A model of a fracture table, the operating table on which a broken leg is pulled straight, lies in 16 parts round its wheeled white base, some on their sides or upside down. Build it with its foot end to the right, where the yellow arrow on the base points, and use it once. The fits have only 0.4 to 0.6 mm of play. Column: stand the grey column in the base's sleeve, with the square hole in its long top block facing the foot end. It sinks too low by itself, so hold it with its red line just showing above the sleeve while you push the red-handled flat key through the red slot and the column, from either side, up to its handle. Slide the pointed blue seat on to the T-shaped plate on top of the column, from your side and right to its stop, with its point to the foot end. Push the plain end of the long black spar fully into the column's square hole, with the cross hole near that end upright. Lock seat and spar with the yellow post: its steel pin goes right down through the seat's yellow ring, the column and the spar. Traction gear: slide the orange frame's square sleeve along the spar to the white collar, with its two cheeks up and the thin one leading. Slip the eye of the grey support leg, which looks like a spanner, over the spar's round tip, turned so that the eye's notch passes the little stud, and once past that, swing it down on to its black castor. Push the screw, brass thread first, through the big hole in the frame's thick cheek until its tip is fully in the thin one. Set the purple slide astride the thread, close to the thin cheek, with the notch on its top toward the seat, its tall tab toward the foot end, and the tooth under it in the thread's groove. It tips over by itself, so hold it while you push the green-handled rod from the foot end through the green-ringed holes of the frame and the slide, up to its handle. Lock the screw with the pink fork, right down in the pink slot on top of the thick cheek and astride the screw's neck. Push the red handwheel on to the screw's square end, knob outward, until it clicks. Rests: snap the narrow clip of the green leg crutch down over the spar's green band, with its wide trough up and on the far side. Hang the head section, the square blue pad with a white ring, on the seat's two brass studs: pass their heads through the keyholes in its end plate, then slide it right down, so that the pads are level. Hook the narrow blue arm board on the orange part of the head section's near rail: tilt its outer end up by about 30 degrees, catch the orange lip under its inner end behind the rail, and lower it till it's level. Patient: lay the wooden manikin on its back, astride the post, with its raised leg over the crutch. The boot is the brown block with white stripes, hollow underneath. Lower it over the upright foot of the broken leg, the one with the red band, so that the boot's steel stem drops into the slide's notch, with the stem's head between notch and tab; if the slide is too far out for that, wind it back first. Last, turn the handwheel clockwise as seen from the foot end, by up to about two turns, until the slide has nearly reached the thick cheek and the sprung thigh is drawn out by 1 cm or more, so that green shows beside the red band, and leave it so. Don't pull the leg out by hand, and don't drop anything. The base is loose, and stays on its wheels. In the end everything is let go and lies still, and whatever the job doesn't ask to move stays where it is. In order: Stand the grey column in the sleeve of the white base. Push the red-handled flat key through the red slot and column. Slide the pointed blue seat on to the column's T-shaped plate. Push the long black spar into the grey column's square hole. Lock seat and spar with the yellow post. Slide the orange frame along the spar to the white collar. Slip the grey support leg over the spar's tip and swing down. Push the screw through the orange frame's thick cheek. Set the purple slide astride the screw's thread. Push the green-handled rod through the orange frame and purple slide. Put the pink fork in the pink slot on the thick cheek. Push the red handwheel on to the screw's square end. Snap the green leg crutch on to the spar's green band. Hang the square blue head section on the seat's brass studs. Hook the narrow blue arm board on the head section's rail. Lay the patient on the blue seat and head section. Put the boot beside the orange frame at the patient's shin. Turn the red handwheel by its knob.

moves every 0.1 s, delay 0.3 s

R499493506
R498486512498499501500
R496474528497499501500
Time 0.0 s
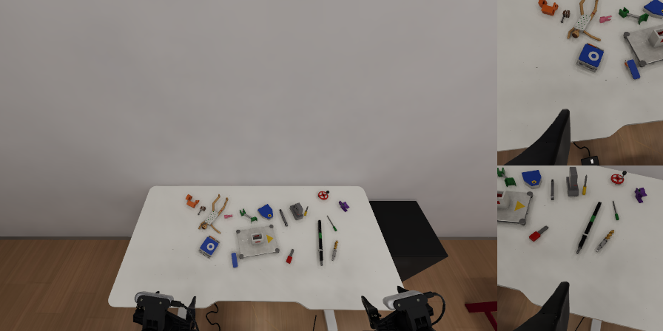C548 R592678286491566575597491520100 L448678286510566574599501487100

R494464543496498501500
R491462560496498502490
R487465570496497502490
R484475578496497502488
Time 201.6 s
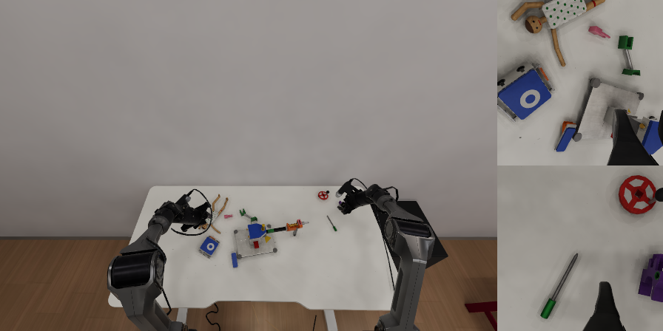C548 R613730392479590538575490565047 L455705359538585538574448543027

R502513509500504504500 L462512434504514528500
R498509507 L472511447502512523500
R497506505 L479510458502510519500
R497502503 L485507472501507513500
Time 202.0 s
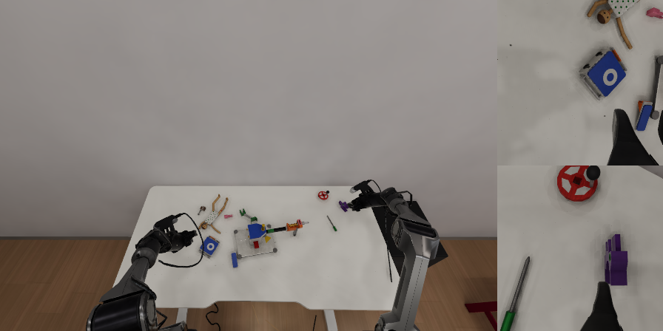C548 R625734396477587544587498550048 L439707336517590540592471527027

R497500502 L489505480501505510500
R498499501 L491503487501504507500
R498499501 L493503491501503506500
R498499501 L494502495501502505500
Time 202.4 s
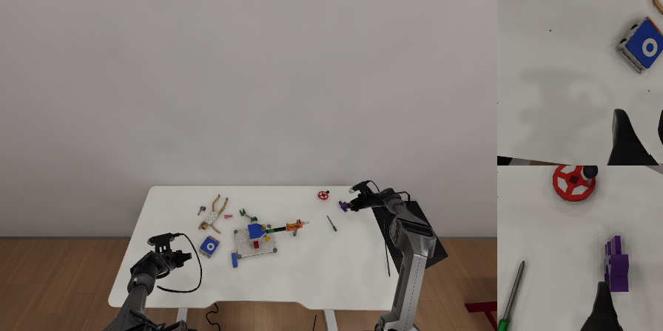C548 R625737397477587544587499549048 L434710323506591540598487517027

R498499501 L496501497501500503500
L496500498
L497500498
L497501498
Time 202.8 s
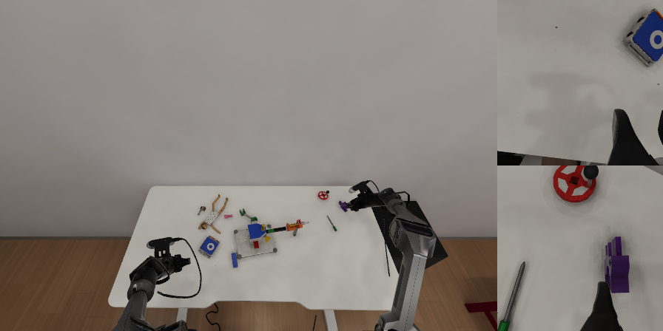C548 R625737397476587544587499549048 L433711320503591541599490514027

L497501498
L497501499
L498500499
hold
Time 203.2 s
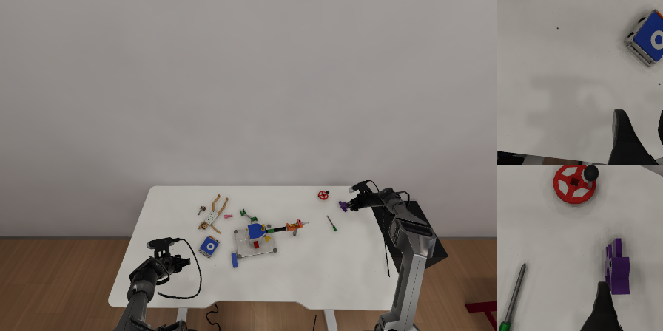C548 R624737398476587544587499549048 L432711320502591541599491514027

hold
hold
hold
R497508503
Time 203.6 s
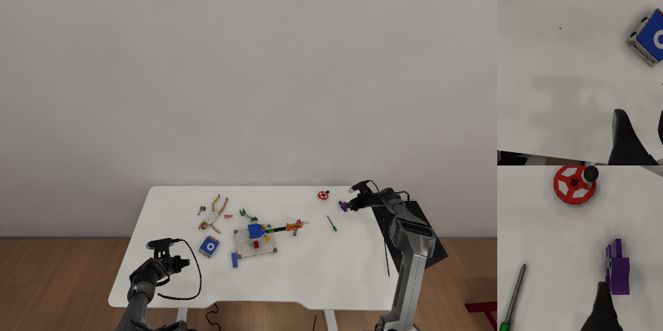C548 R624737398476587544587499549048 L432711320501591542599492514027

R494516507
R492522509500500501500
R492524510
R495519510500500500493
R498513509501500499493
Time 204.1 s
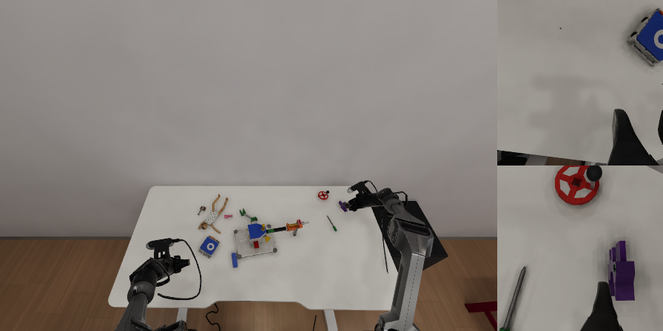C548 R623739399475587543587500549048 L432711320501591542599492514027

R501507507501501499493
R502504505
R503502504501501499490
R503501502501500499492
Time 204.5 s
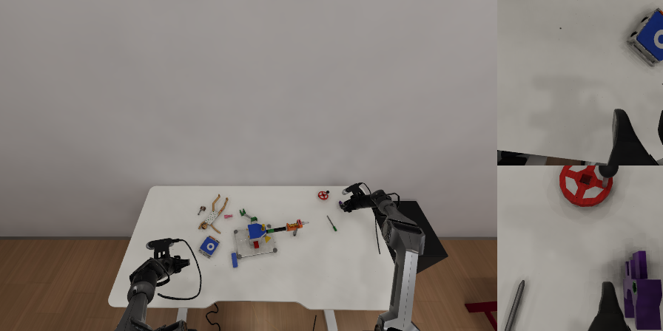C548 R620746401473587542587502550041 L432711320501591542599492514027

R503501501501500498491
R503501501500500498494
R503500502500500499491
R503501501501500499494
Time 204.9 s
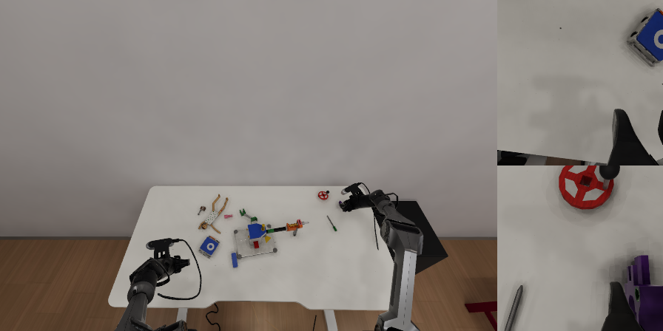C548 R619747402473587542587502550030 L432711320501591542599492514027

R502501500500500499477
R501501499500500499479
R501501499500500499483
R501501499500500499484
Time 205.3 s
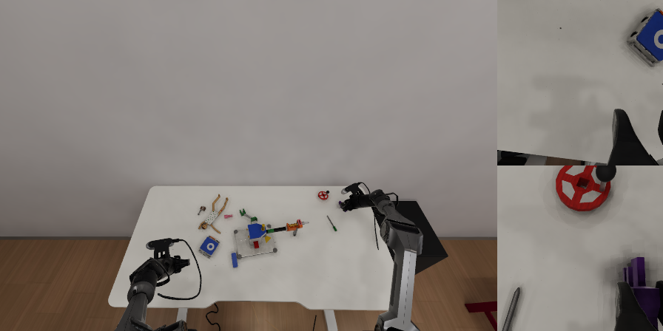C548 R620747402474586543587502549019 L432711320501591542599492514027

R501501499500500499484
hold
hold
hold
hold
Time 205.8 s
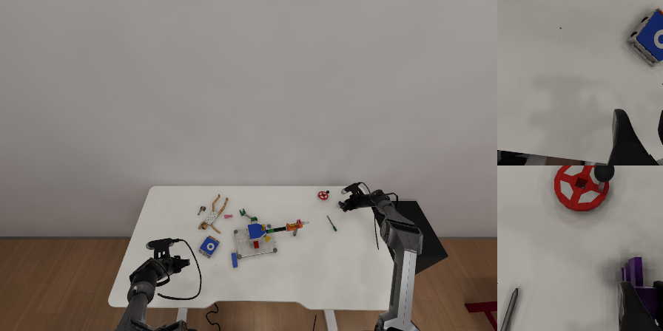C548 R620747403474586543587501549017 L432711320501591542599492514027

R501490499 L506497510500501496500
R501479499 L512494520500501493500
R492465500501498501490 L525487539500503486500
R483451503502497503490 L538484553499504479500
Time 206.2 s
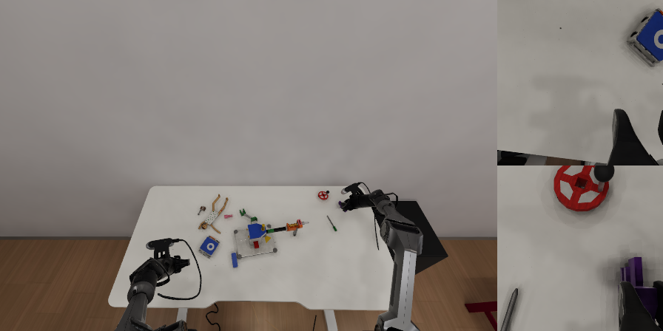C548 R620747402475586543587501549017 L432711320501591542599492514027

R459447503504493505490 L552481561499506474500
R440449501505490507490 L560480564499507473500
R424453497505487508490 L567479561499509472500
R419455495506485509490 L571479558499510472500
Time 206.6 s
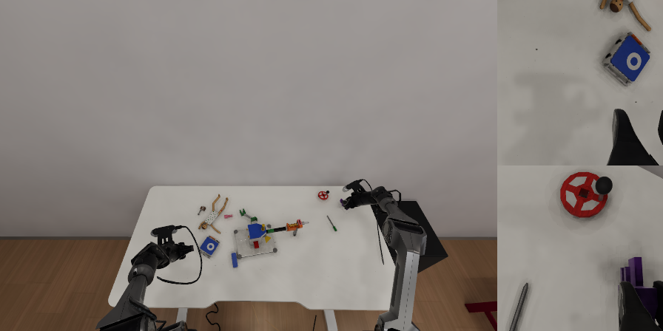C548 R619738402475586543586500551017 L438706333514590542597479512027

R421454491506485510490 L575479553499511472500
R423453488507485510490 L578478550499512472500
R425452484507486510490 L581477545500513472500
R426451481507486510490 L583475541500514472500
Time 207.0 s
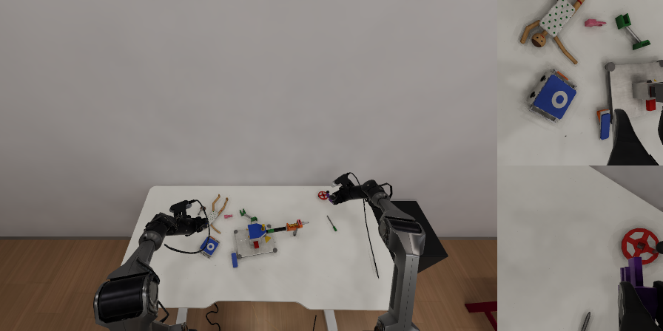C548 R596726401463583543578502562017 L457700353541582540588453506027

R427451476506486511490 L586474535500515471505
R427451472506485511490 L588473531500516470505
R430452468506485511490 L584473523500516471500
R432451465507485511490 L579474516500515473500
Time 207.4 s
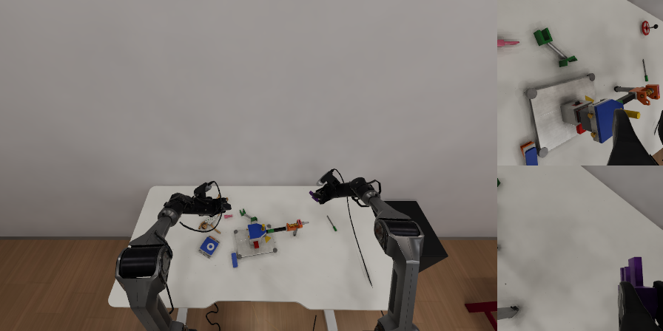C548 R573713396450576541567504574017 L481694369567566533571430497028

R440455466506487511490 L564481509501512479500
R447458468505488511490 L552487505501509485500
R460466474504491509490 L537494503501506491500
R469471479503493508490 L528497501501504494500
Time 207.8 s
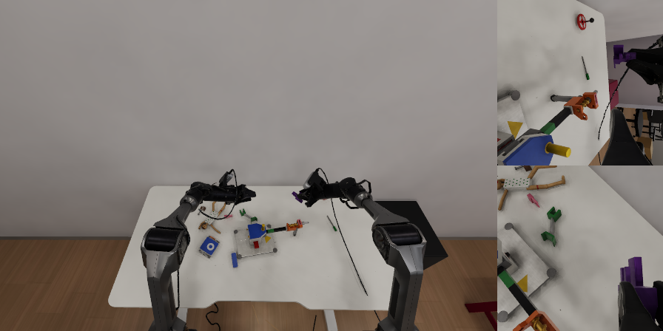C548 R551701386437569536554505584017 L506688378587545522548413490031

R478477485503495506490 L520499500500503496500
R483480489502496505490 L515499500500502497500
R487483492502497505490 L511498500501502497500
R489485494501498504490 L508497500
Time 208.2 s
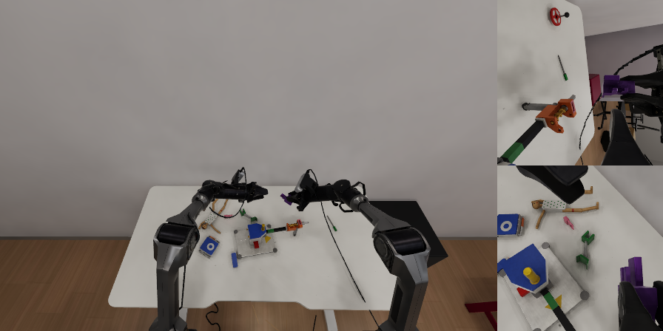C548 R539693378430563532546505589017 L517687379591537518540409488031

R492486495501498504490 L507497500
R493487497501498504490 L506497500
R494488498501499503490 L506497500
R495488498501499503490 L507497499
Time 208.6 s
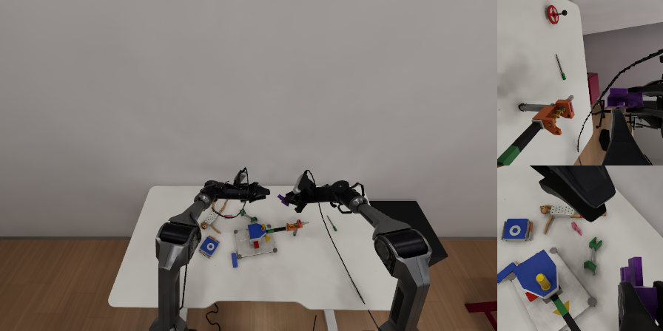C548 R537691376428562532544505590017 L519688379591537517539409488031

R495489498501499503490 L506497499
R495489499501499503490 L504498498
R496491499501499503490 L502498498
R497493499 L501499498
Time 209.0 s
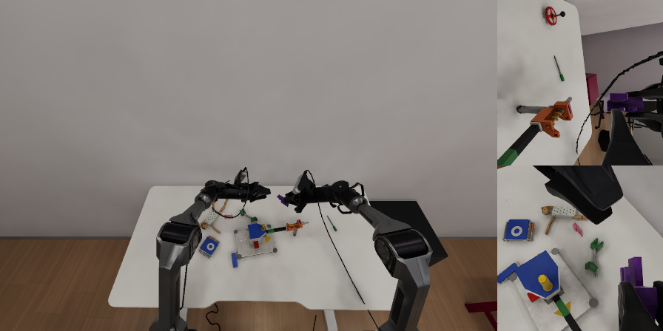C548 R536690375428561531543505590017 L520687380592536518538408487031

R498495500
R499497501
hold
hold
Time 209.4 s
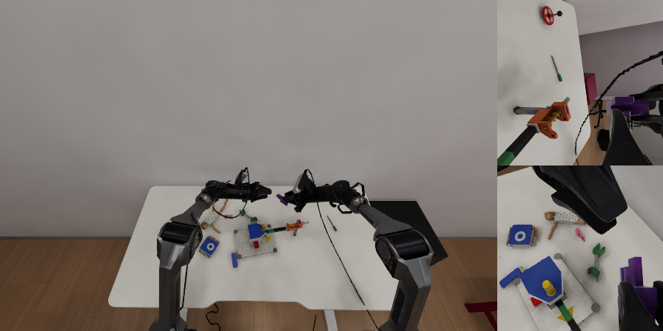C548 R535688375426559531542505590017 L520687379592535517537408486031

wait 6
L509503502
L517506503
L523508504500499501500
L524510507
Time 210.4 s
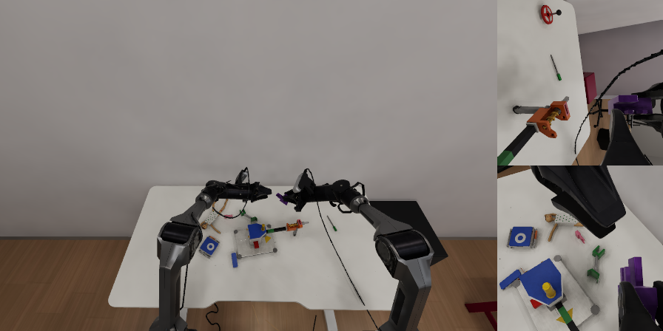C548 R535688375426559531542505590017 L521687379592535517537408486031

L518509508500497501500
L513507508499497501500
L507505507499497501500
L504503507
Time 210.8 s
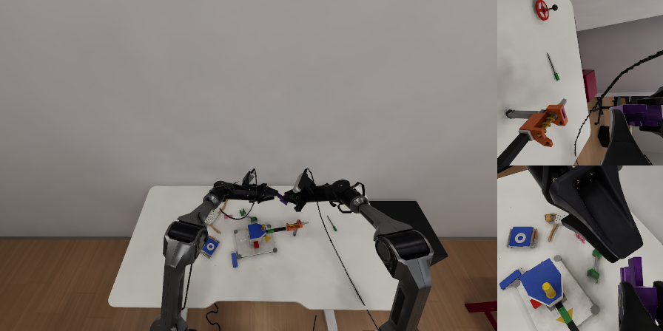C548 R535688375426559531542505590017 L528689379593535515537408485031

L501502506
L500502505
L499502505500498501496
L499502504
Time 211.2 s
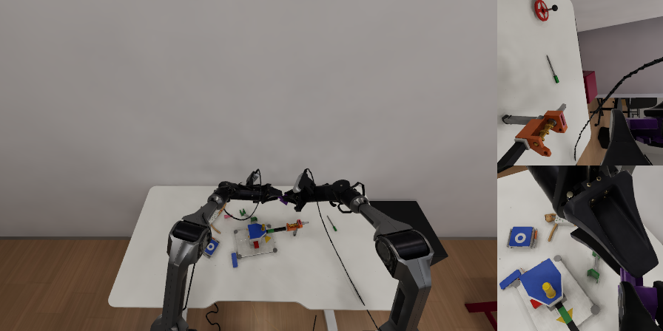C548 R535688375426559531542505590017 L531691380592535515537408485031

L499502504500498501492
L499502504500498501494
L499501503500498500475
L499501502499499500478
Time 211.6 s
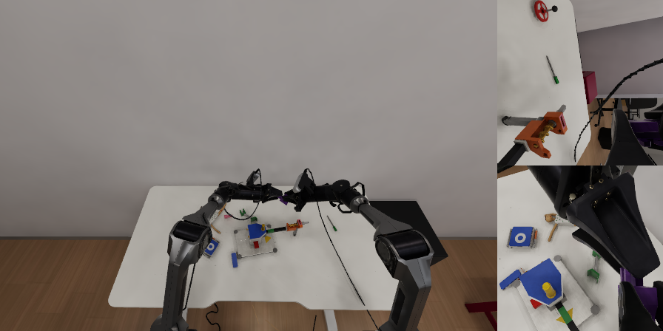C548 R535688375426559531542505590017 L532691380592535516537408485027

L500501501500499500484
L500500501500499500484
L500500501500499500484
L500500501
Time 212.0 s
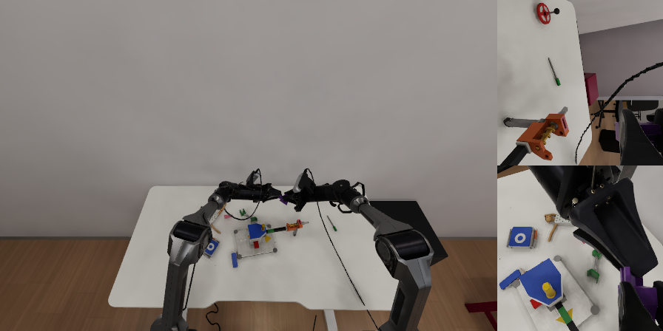C548 R535688375426559532542505590017 L532691381592535517538409486017

R500501499499500500518
R500501499499500500518
R500501499499500500514
L500500498
L500500497
L500499498
L500499498
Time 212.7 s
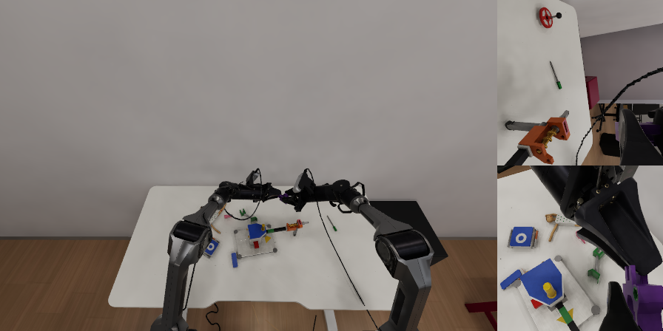C548 R535688375425559531542505591033 L531691382592536519538409486017

L500499498
L500499498
hold
hold
hold
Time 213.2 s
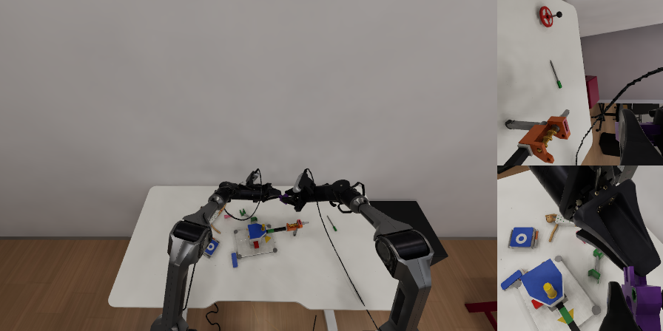C548 R535688375425559531542506590033 L531691381592536518538409487017

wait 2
R509493498
R517487495
R523484493500501500500
R529482493500503500500
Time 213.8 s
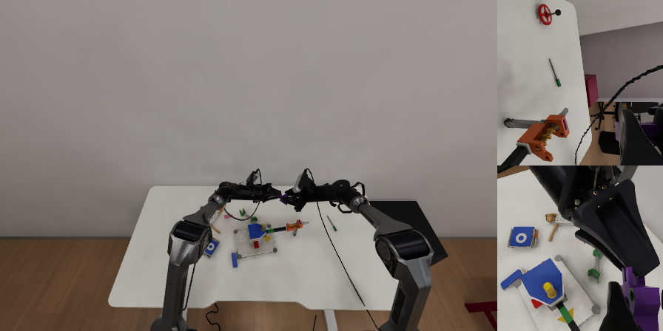C548 R535688375425559531542506591033 L532691381592535517538408486017

R538499500498510497500
R545516507496515495500
R558535513494523492500 L505503495504504504490
R569547516493529490500 L511507490509509508490
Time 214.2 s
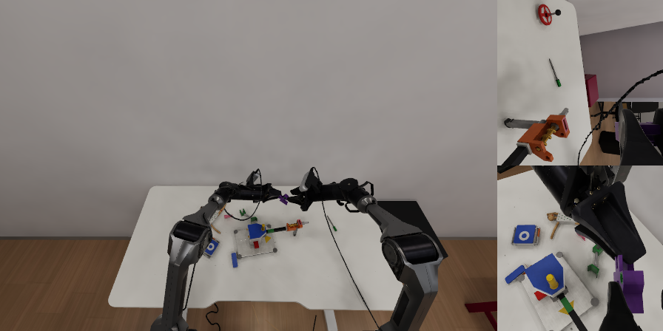C548 R541684373426559531543506590033 L532691381592536517538409486017

R576553513492532489505 L520514481519518516490
R577554508492531488505 L528519475528525523490
R575558500491529488505 L530524472534530527490
R572562494489527488500 L528526474538533529490
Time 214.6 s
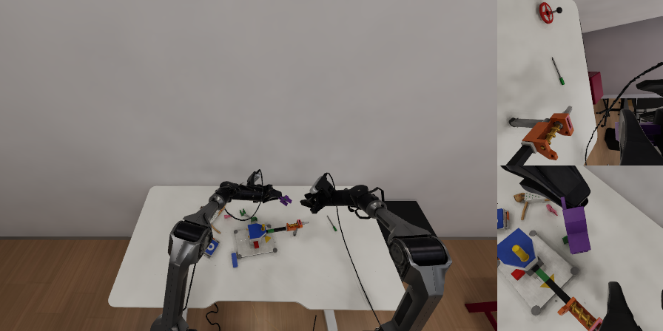C548 R558695375439568541562509578034 L533692380591539515541411480017

R570566485487526488500 L523525481540533529490
R570566480486525489500 L519522488542532528490
R565561474487522489500 L516517494540529525490
R560555471488520489500 L515512499537527523490
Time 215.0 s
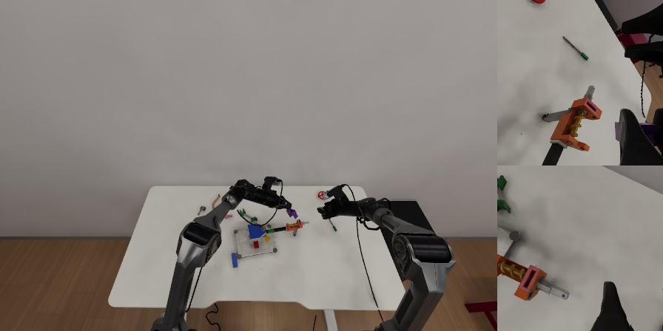C548 R580713375462579549584507554040 L542698370581559502546439436017

R543545479491515491500 L511510504530520517490
R528537488494511493500 L509511507524515513490
R515526496497506496500 L505513508515508507490
R509519500499503498500 L503514509509503503490
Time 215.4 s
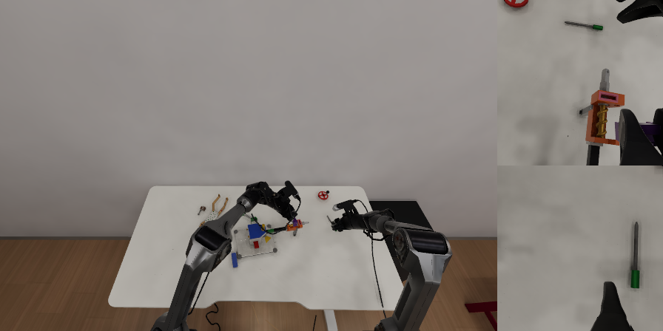C548 R599732367482589543594503533040 L547703365564577503527481406017

R505513501 L502512508505500501490
R505508502 L502511507503499500490
R505504502 L502508506502498500490
R506502502 L502505505502498500490
